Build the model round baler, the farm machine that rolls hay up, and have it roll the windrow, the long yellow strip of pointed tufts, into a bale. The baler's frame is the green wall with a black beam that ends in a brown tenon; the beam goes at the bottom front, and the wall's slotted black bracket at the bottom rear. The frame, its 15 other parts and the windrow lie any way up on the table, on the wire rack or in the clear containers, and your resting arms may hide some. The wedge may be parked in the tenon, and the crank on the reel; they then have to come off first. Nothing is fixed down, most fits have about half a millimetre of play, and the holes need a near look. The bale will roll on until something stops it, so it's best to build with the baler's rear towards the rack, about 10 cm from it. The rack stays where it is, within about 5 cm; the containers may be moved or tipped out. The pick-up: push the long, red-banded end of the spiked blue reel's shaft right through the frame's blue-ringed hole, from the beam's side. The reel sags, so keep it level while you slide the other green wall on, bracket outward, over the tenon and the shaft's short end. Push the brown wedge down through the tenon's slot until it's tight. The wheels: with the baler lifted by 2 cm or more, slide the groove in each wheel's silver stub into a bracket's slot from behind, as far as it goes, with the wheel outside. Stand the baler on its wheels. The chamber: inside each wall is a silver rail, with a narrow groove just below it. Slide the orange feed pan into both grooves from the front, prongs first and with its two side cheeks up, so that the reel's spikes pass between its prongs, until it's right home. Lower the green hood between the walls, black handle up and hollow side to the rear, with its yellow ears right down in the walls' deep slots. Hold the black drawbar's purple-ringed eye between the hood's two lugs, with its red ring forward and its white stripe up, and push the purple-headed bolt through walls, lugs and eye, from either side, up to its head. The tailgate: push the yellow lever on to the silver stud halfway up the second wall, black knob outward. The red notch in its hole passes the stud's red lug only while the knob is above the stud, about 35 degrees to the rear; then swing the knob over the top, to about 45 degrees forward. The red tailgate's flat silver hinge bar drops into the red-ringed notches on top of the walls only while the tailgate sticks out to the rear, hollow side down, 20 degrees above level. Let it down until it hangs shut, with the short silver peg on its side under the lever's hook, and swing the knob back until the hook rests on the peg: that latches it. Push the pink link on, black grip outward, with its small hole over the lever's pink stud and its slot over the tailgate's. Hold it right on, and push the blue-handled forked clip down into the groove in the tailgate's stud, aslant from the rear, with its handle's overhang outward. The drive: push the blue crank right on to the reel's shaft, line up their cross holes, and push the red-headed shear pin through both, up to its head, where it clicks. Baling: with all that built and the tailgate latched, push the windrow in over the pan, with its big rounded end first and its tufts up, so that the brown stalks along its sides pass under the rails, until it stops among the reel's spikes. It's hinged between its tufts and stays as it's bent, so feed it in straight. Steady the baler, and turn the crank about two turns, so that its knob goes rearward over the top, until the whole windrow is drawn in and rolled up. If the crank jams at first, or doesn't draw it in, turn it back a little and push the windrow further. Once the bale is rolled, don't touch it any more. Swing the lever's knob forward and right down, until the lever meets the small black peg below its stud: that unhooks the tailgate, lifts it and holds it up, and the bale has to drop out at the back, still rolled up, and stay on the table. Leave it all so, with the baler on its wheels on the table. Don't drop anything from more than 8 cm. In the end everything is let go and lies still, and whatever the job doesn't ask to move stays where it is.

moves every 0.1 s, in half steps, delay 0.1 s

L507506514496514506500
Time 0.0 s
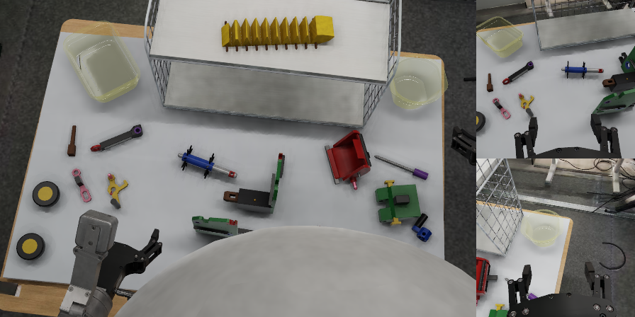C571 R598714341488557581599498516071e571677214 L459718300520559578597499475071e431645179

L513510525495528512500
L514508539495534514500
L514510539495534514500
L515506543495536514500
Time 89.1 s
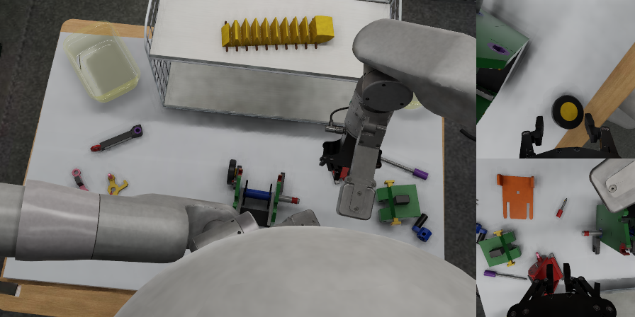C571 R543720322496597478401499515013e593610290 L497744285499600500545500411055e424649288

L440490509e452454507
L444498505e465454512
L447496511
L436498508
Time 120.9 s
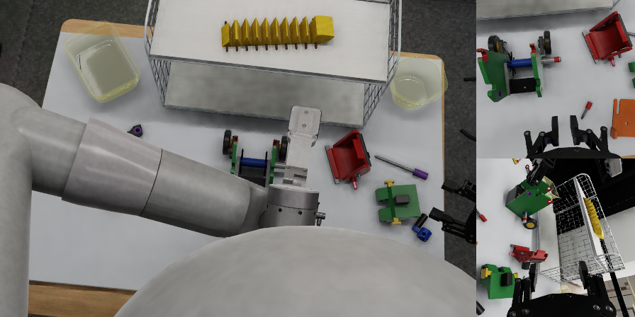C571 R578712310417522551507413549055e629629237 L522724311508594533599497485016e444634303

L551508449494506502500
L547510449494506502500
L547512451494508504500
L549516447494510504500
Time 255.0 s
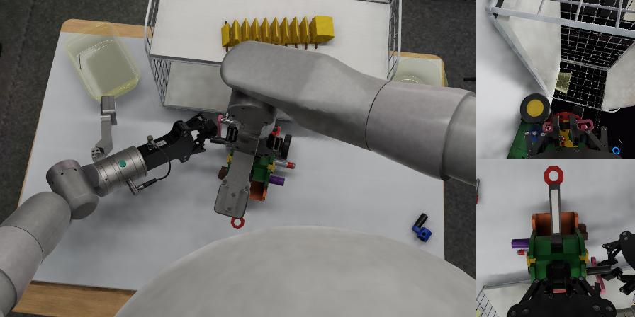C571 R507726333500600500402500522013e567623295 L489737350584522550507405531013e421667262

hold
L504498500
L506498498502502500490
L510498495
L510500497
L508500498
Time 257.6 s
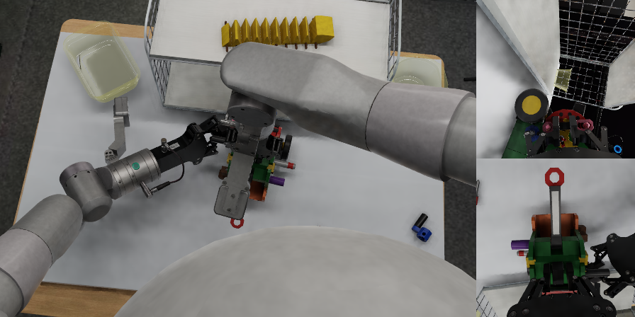C571 R507726333500600500402500522021e568623296 L495737348584522550507405530013e423668261

R500466504
R502458504
R520470495500512502500
R539486484498524504500
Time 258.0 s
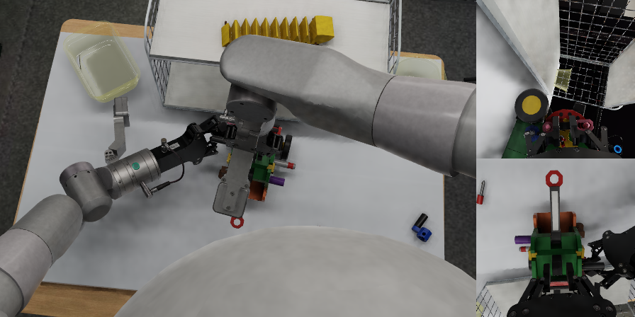C571 R507721332500600499403500523021e571620296 L495737348584522550507405530013e423668261

R561496474498532504500
R566496470498536506500
R543496481498522504500
R543498481498522504500e545482487
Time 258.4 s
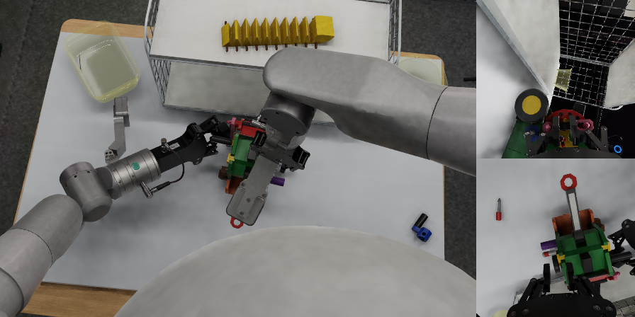C571 R517720327496600499410497543021e583619293 L495737348584522550507405530013e423668261

R550498471498528504500e557482481
R551498481498522502500
R547498477498522504500
R556500471498528504500
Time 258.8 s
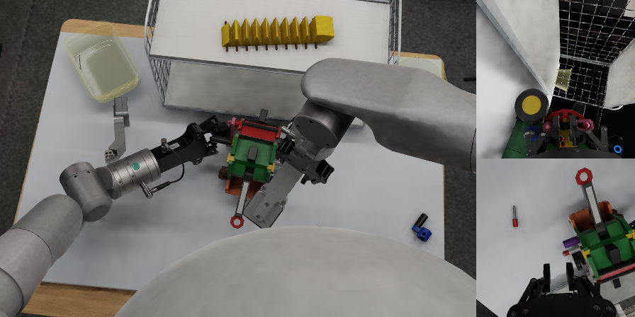C571 R526721323493600498418495557021e593617289 L495737348584522550507405530013e423668261

R551500475498522502500
R551502475498524504500
R554504467496528506500
R553504473496524504500
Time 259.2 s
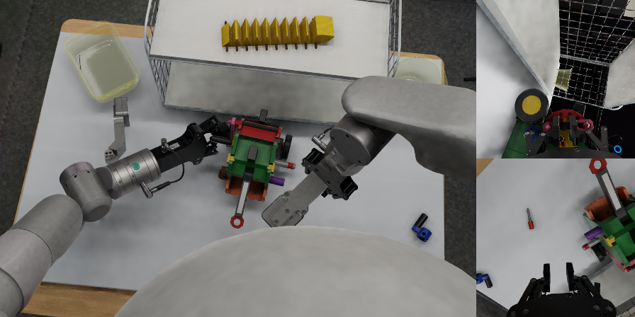C571 R535721317490599499429494570021e604617283 L495737348584522550507405530013e423668261

R551504473498524502500
R558504467498528504500
R550506471496524504500
R553506473496524504500
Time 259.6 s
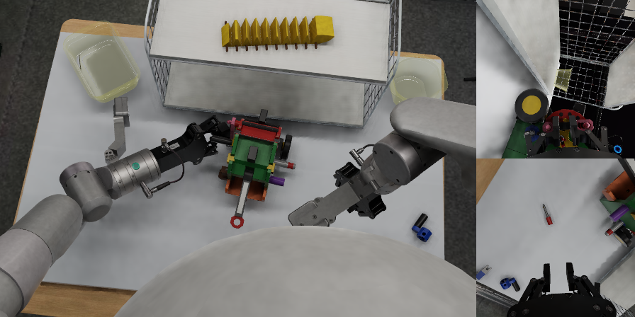C571 R546722312487599499443493582021e614617274 L495737348584522550507405530013e423668261

R556508469498528504500
R549506473498524502500
R548508471496526502500
R554510469498530504500e538508432
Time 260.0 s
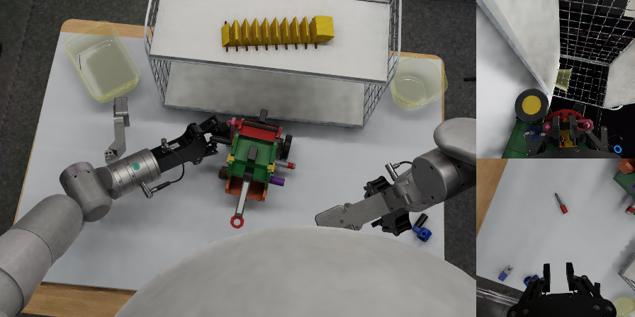C571 R556724306485599500458493591021e621617265 L495737348584522550507405530013e423668261

R547508475498522504500e531508444
R544512471496526504500
R550512471498532506500
R562518466496538506500
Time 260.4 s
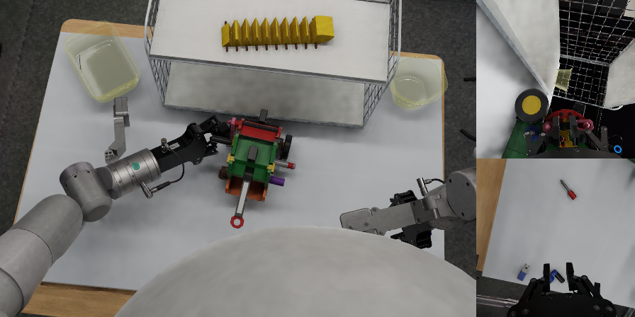C571 R565726301482598502476493597021e627618254 L495737348584522550507405530013e423668261

R560518466496538506500
R554522471496538504500
R550524471496538504500
R543526477496536504500
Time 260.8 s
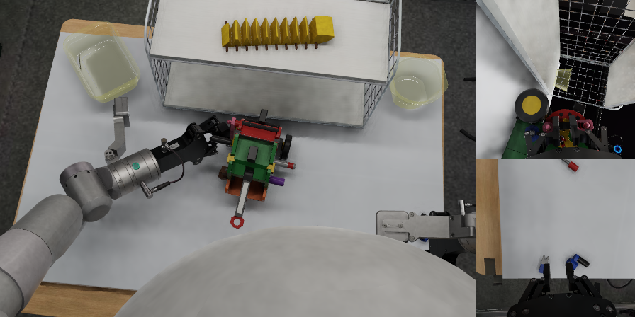C571 R575730295478597506503495600021e631617243 L495737348584522550507405530013e423668261

R539526480496534504500
R523516489498522502500
R518516491498520502500
R514516495498524504500
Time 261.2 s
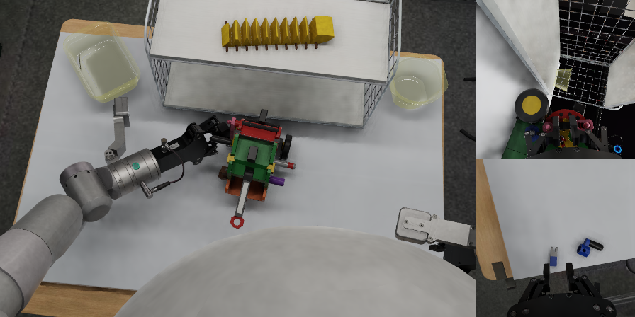C571 R581735292477597508523497597021e632617238 L495737348584522550507405530013e423668261

R516518493498522502500
R510512497498512500500
R504510500498510502500
R502510502500514502500
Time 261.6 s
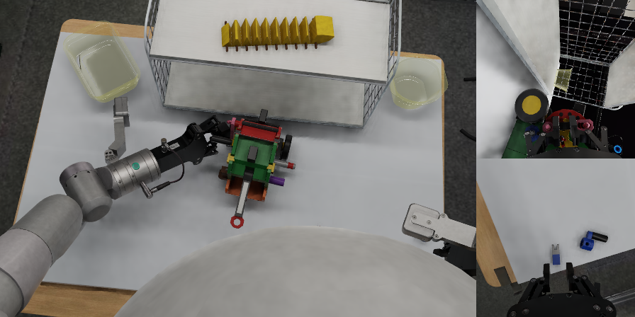C571 R583738291477597510535499594021e632617237 L495737348584522550507405530013e423668261

R500514502500516502500
R500514500498514502500
R500514500498514502500
R500508502500508502500e500510494
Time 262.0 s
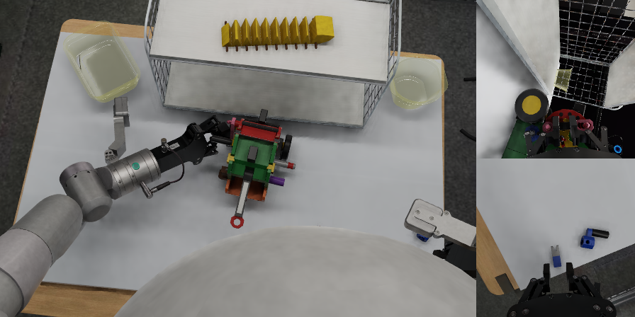C571 R584741290476596512545500589021e632619237 L495737348584522550507405530013e423668261

Re500508492
hold
hold
R502498502
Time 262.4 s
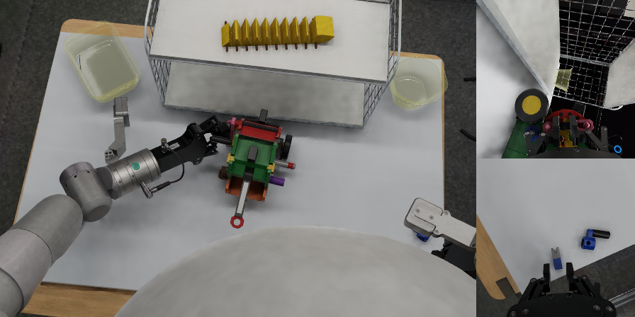C571 R583742291476596513547500588021e632620237 L495737348584522550507405530013e423668261

R502498502
R502498502
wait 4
R498510502500498500500
R494522502500496500500
R486538501500492500500
R482550497498488500500
